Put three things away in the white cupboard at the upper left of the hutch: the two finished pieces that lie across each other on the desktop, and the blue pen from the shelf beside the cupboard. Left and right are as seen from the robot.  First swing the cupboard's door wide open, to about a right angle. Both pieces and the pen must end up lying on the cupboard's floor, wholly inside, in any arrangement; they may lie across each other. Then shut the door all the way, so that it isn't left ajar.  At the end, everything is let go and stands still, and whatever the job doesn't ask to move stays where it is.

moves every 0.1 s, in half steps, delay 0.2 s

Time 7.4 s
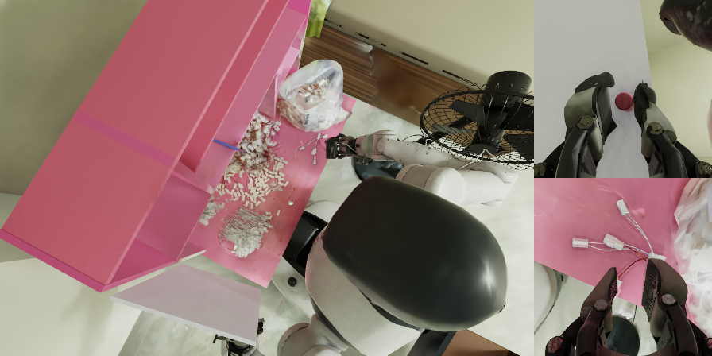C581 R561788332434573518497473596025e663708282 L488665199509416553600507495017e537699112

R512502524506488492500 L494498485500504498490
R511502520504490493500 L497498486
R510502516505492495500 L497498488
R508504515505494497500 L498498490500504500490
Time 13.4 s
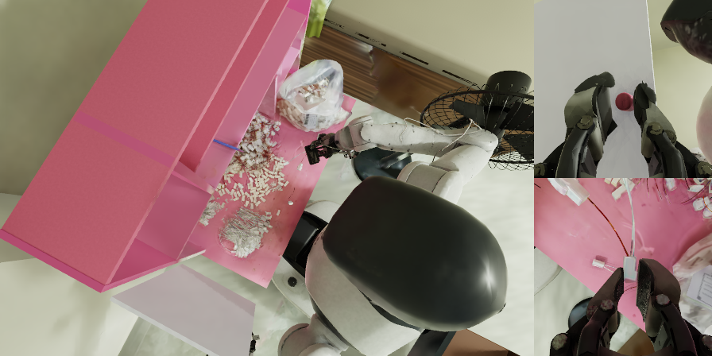C581 R543773322449586500467481593013e652709307 L484665191508417555599503490017e537693109

R451458467491490498490
R449456467491490498490
R451456467491492498490
R449456467492492500490
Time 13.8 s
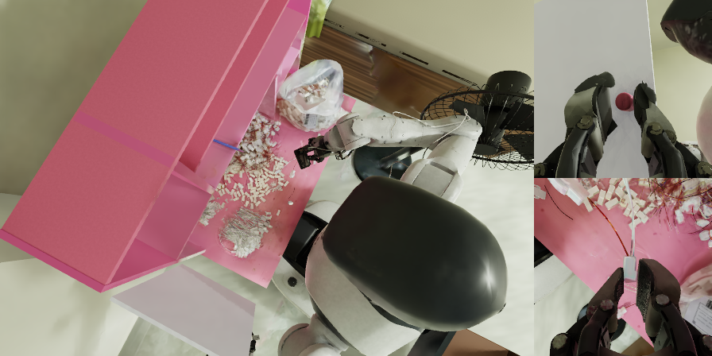C581 R534766314452587489460489591013e643711316 L484665191508417555599503490017e537693109

R452454464496494501490
R456452463498498500490e445506530
R461450456e448496533
R468452460
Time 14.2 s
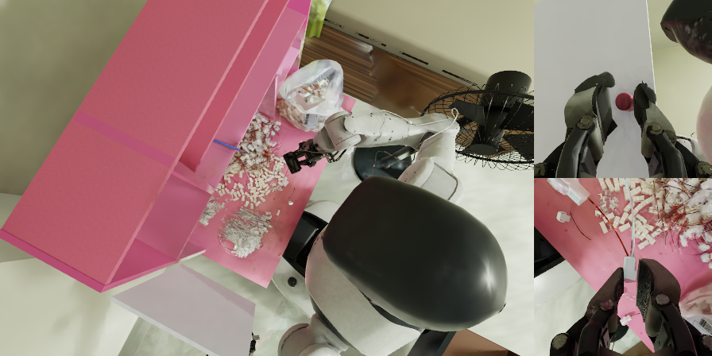C581 R525757306454587483457495590012e631718321 L484665191508417555599503490017e537693109

R469450456
R466450453e442500522
R466450455e437490528
R469450458
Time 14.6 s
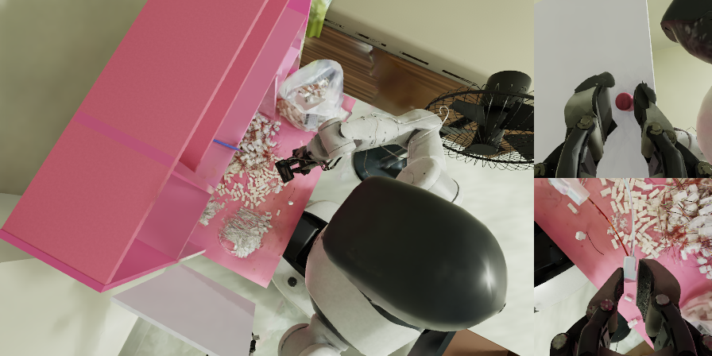C581 R519748298455587482457496590012e619719325 L484665191508417555599503490017e537693109

R466450455501500504490
R467450457
R469452458e430440542
R470450460e427434536
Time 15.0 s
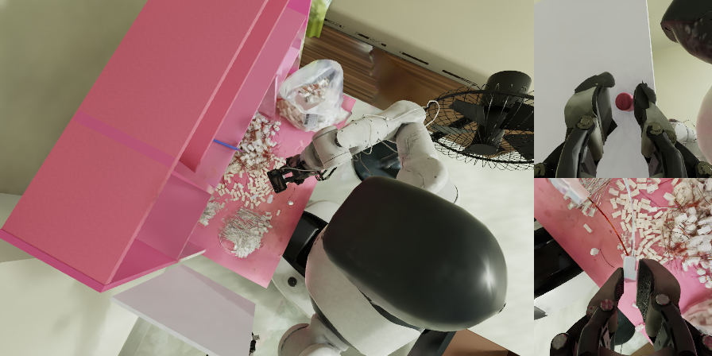C581 R513739288454587482457496590012e606715331 L484665191508417555599503490017e537693109

R468450462
R465450459
R467452457500500500490e425436512
R468452460e428430507
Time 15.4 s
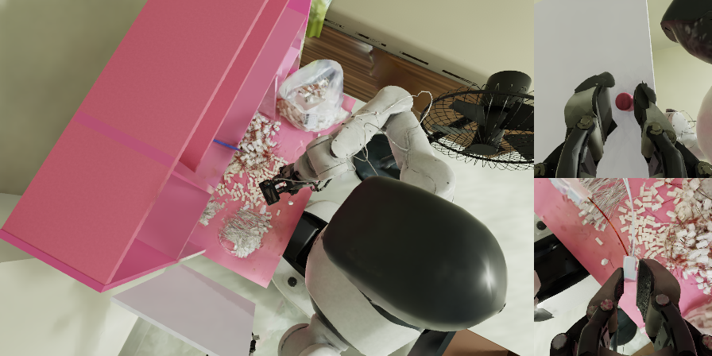C581 R507729279454587482457496590012e591704337 L484665191508417555599503490017e537693109

R466452463505502503490
R468452460
R469452456
R467452459
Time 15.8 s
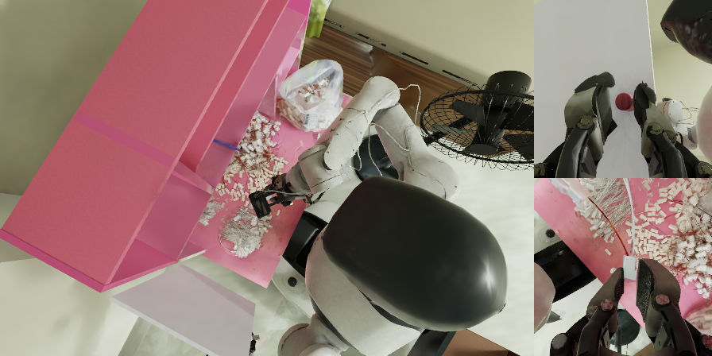C581 R501720270454587483458496591012e576693337 L484665191508417555599503490017e537693109

R467454459
R468454460
R464458461500504500490e453434474
R458464463500508500490e456436470
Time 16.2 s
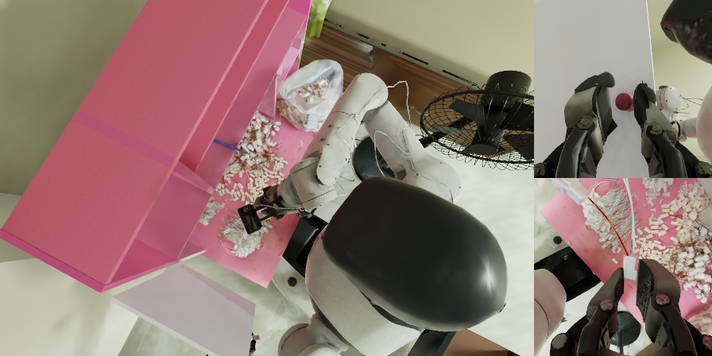C581 R495710260453587483458495590012e563682333 L484665191508417555599503490017e537693109

R446476472502512501490
R439488476502516501490
R433496477500518500490
R433498477500518500490e462452456
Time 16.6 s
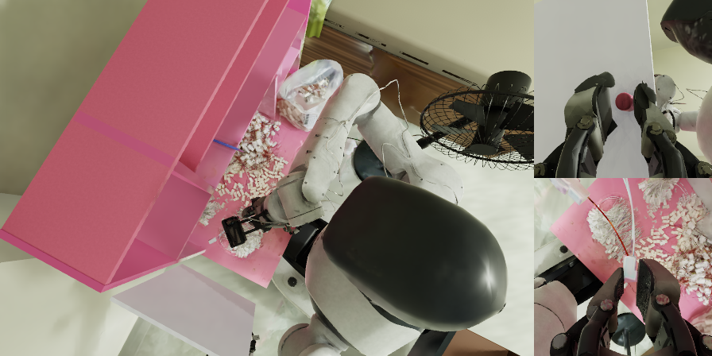C581 R486704253452587486464495593012e553671327 L484665191508417555599503490017e537693109

R431500480500520500490e466448455
R431498486504520501490
R431500486502520501490
R431500486500522502490
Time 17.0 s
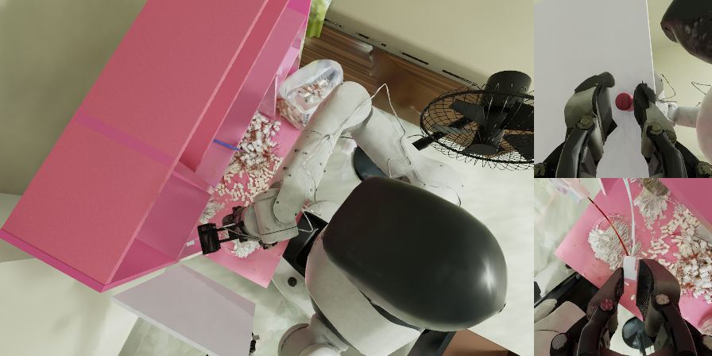C581 R473704248451587492476496597012e545664317 L484665191508417555599503490017e537693109

R429502497500524500490e472468445
R429502503502526500490e476466444
R428502516504528501490
R430504515502526501490
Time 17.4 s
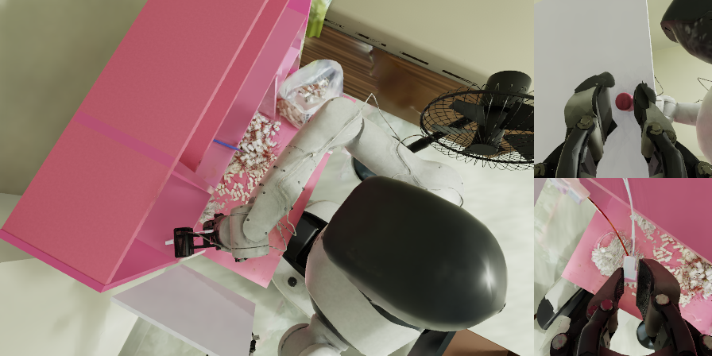C581 R459705245451587499492496600012e538660306 L484665191508417555599503490017e537693109

R434510518500526502490
R442512516500524502490
R467510508500514500490e492490467
R481512507500508500490e497488480
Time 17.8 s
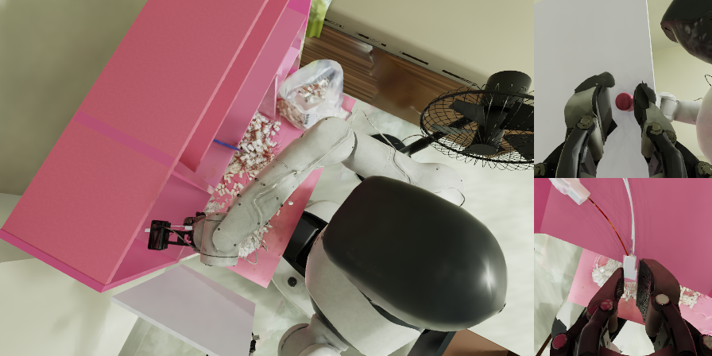C581 R445706248451587509510495599012e534659295 L484665191508417555599503490017e537693109

R482512511502508501490
R488510509
R495508503
R497504505500502500515
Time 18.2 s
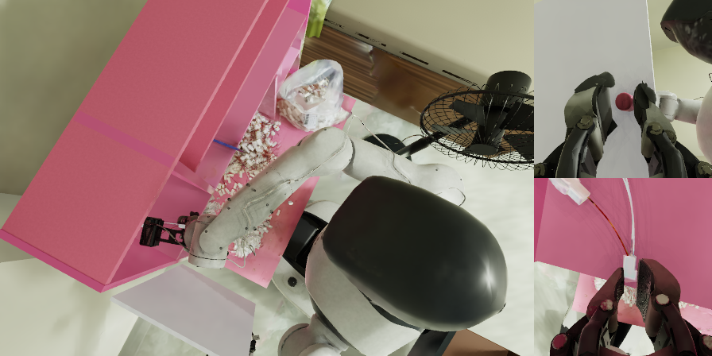C581 R441709248452587512516496599012e532658290 L484664191508417555599503490017e537693109

R499502502500500500515
R499500502500500500512
hold
R499500504
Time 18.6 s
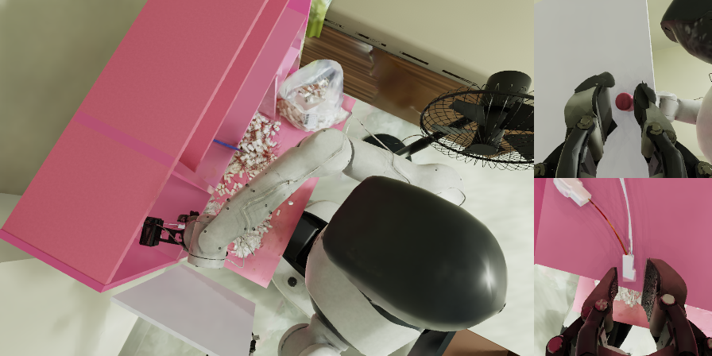C581 R441709248452587512516496599025e532659290 L484664191508417555599503490017e537693109

R499500504
hold
R500490502
R500480502
R502460501
R506446499
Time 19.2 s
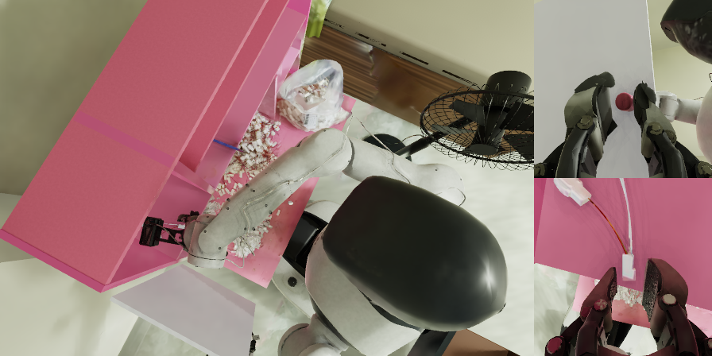C581 R441709249452587512516495599026e532658290 L484664191508417555599503490017e537693109

R502462500e508466492
R500486500e505480495
R497496505
hold
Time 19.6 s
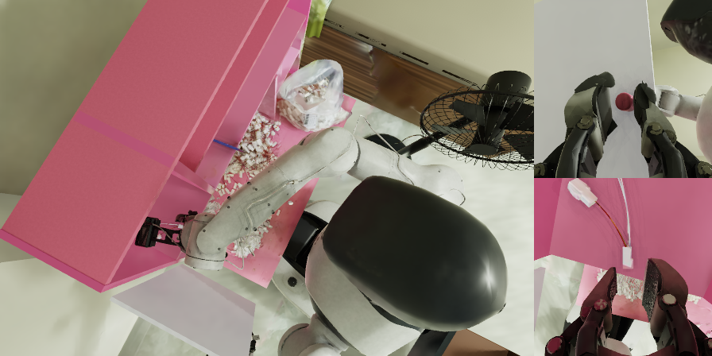C581 R442702248452587511516496599026e533653289 L484664191508417555599503490017e537693109

hold
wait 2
R507500496
R513500495502496500500
R525498494500490500500
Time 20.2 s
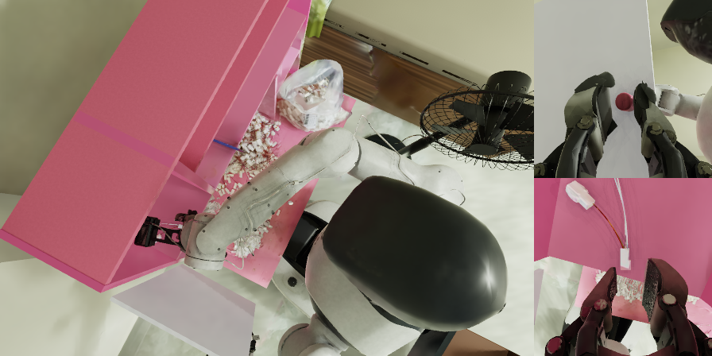C581 R442701248452587512516496599026e534652289 L484664191508417555599503490017e537693109

R537498493500488500500
R551498490500482500500
R562498483498478500500
R566498484498478500500e529482551
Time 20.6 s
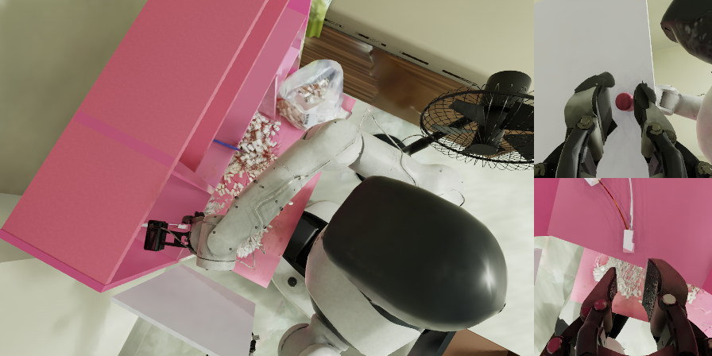C581 R448702247452587509509495599026e536651294 L484664191508417555599503490017e537693109

R568498482500476500500e530480546
R564500493502478501500
R563506497500482502500
R558514509498488500500
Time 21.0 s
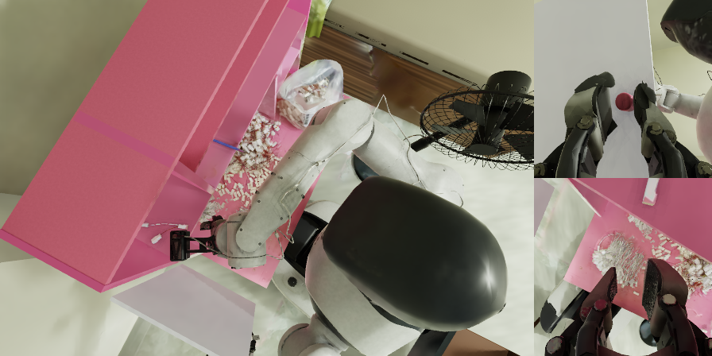C581 R461702243451587501492495600026e541649304 L484664191508417555599503490017e537693109

R553522516498492499500
R546532530498500499500
R542538539
R540542546498504500500
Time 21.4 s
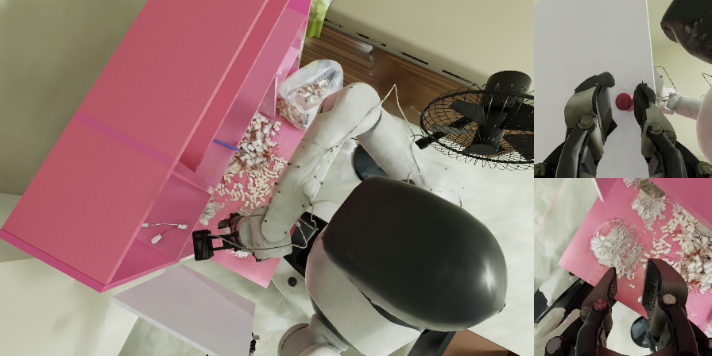C581 R472705245450587496484495599026e546651313 L484664191508417555599503490017e537693109

R538542546498506500500
R538542546500506498500e537516540
R538542546500506498500e539514540
R538542548500506500500
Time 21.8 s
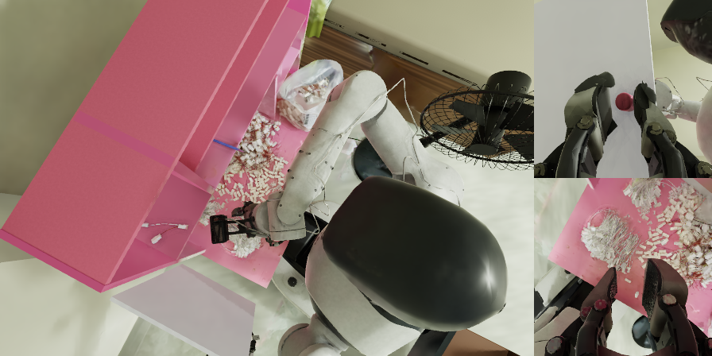C581 R480713254450586497487496599026e553656323 L484664191508417555599503490017e537693109

R538542546498506499500
R538544546498506499500
R538542548498506500500
R540544546498506499500
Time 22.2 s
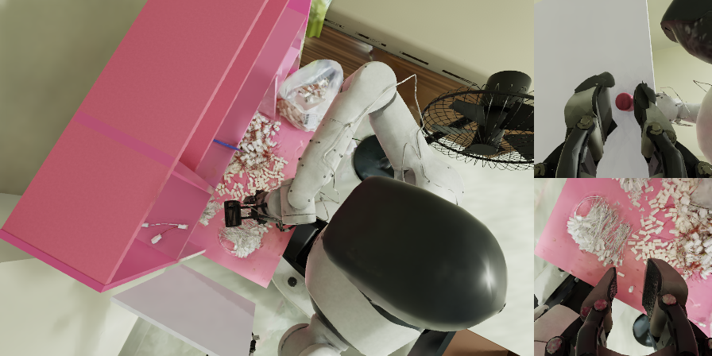C581 R487721263450586498491497600026e561660330 L484664191508417555599503490017e537693109

R540544546498506499500
R540542546500506498500
R540542546500506498500
R538542544498506500500
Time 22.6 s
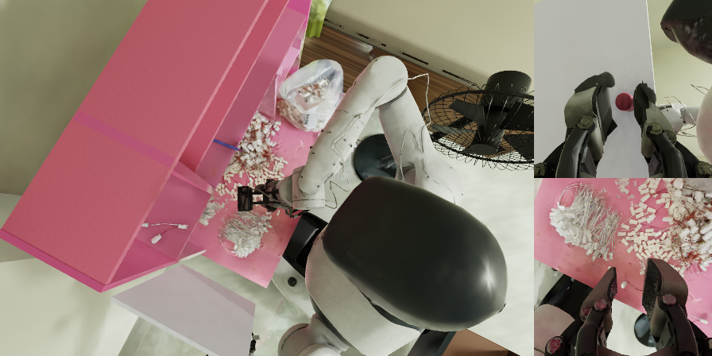C581 R495729273450586500495497600026e571666337 L484664191508417555599503490017e537693109

R540544546498508499500
R542544545498508499500
R539542544498506499500
R541544543498506499500
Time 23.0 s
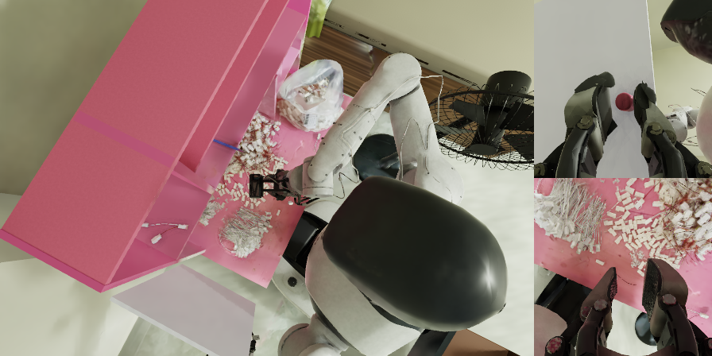C581 R502737282449586501500498600026e583670341 L484664191508417555599503490017e537693109

R540544546500506498500
R542544545500506498500
R540542546498508499500
R542544545498508499500
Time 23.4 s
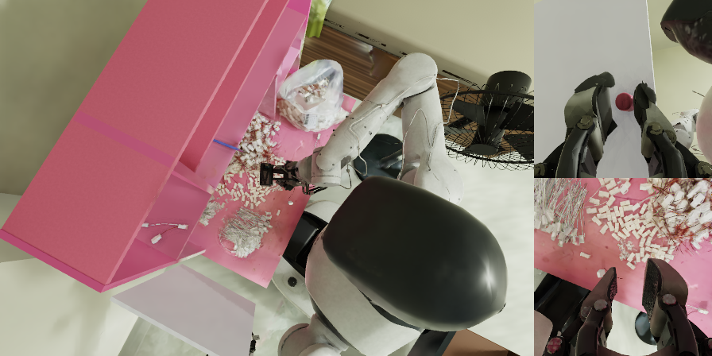C581 R509746291449586503503498600026e596674343 L484664191508417555599503490017e537693109

R542542545498506499500
R543542541498508499500
R543542543500510498500
R550544535498508499500
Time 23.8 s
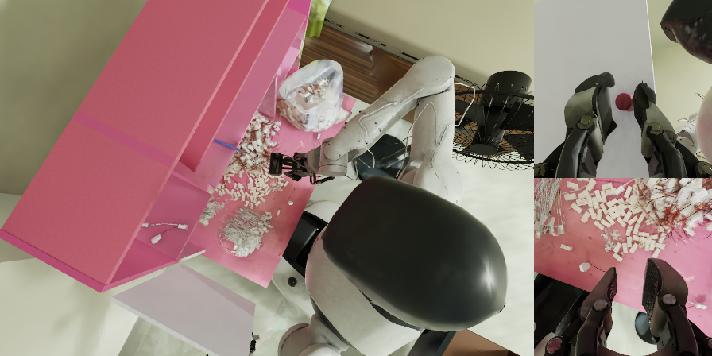C581 R517754301449586504507499600026e609677343 L484664191508417555599503490017e537693109

R551542533498510499500
R557542529500512498500
R556540526500512498500
R559542523498512499500
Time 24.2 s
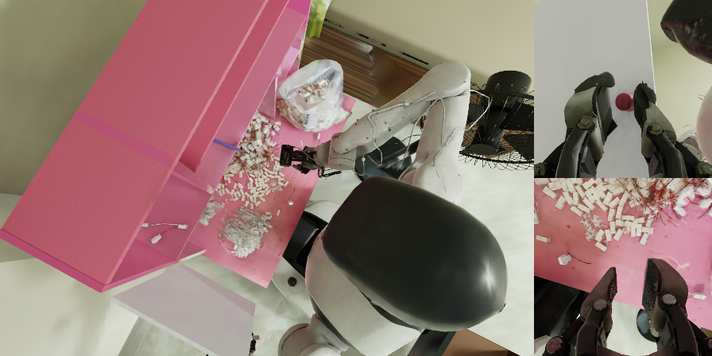C581 R526762308450586507513500599026e622680340 L484664191508417555599503490017e537693109

R558540525498512499500e563512470
R560542525498512499500
R558542527500514500500
R562544526500514498500
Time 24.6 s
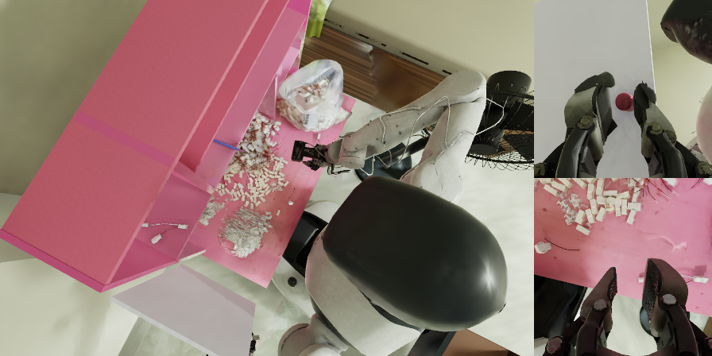C581 R537770313450586510521500598026e633682335 L484664191508417555599503490017e537693109

R562542526499512496500
R560542529500512498500
R559540529500512498500
R560542529499514496500
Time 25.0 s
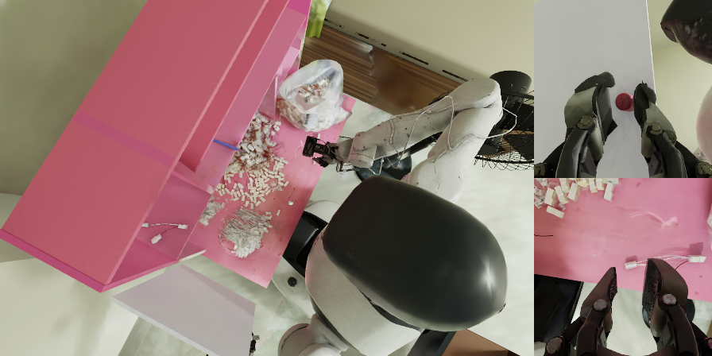C581 R547778319451586514529500596026e642681329 L484664191508417555599503490017e537693109

R556540528500512498500
R539526515500508498500
R534522514500508498500
R532522515500506500500
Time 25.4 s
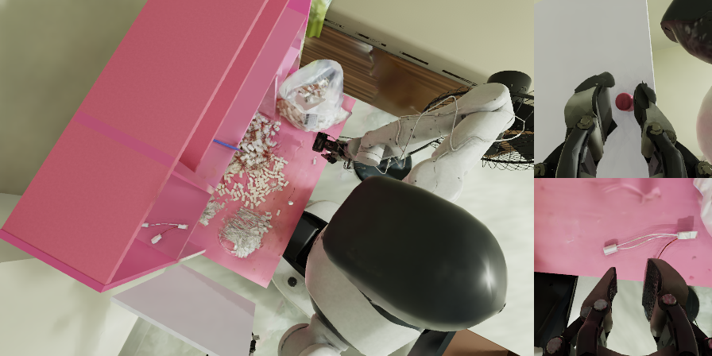C581 R558785324453586518536501593026e647680325 L484664191508417555599503490017e537693109

R537524516501506498500
R525516510
R520514507500504498500
R520512507500506500500
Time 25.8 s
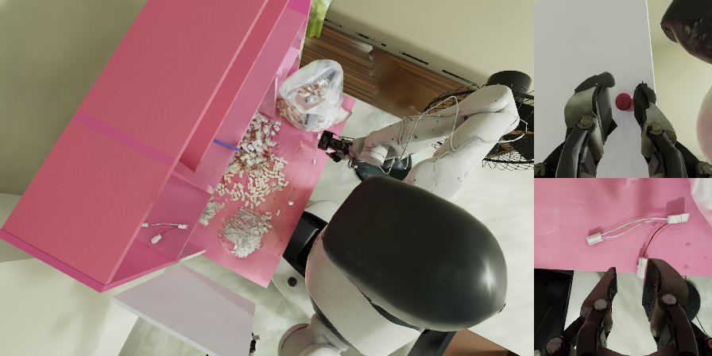C581 R563789327453586520539500592026e649680324 L484664191508417555599503490017e537693109

R520512507
R518510506
R514508507
R512506505500504498500
